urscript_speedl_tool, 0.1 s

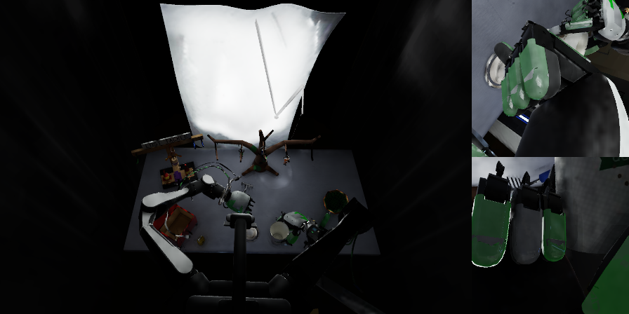R 201 1231 391, -86 42 -28, 25 -13 -96, 67, tips 37 118 70, 41 24 77, 23 75 5, 37 73 -8, 46 76 -27. L 27 1226 528, 12 99 -1, 85 -11 -51, 49, tips 19 -109 83, 21 -34 86, 17 -74 18, 35 -74 8, 51 -73 -3. Camera 1291, 0 83 56, 100 0 0

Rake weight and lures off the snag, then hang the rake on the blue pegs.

speedl(in_tool([0.000, 0.000, 0.000, 0.00, 0.00, 0.00]), a=5) # right
rq_move(190) # right
set_thumb([0.000, 0.000, 0.000]) # right
set_index([0.000, 0.000, 0.000]) # right
set_middle([0.000, 0.000, 0.000]) # right
set_ring([0.000, 0.000, 0.000]) # right
set_little([0.000, 0.000, 0.000]) # right
speedl(in_tool([0.031, -0.029, -0.009, 0.01, -0.13, -0.30]), a=5) # left
rq_move(133) # left
set_thumb([0.000, 0.000, 0.000]) # left
set_index([0.000, 0.000, 0.000]) # left
set_middle([0.000, 0.000, 0.000]) # left
set_ring([0.000, 0.000, 0.000]) # left
set_little([0.000, 0.000, 0.000]) # left
